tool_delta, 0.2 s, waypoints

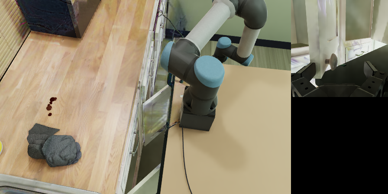R 269 1208 958, -78 3 -62, 62 0 -78, 85. Camera 959, 0 83 56, 100 0 0

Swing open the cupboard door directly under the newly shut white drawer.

R500501488500500500501
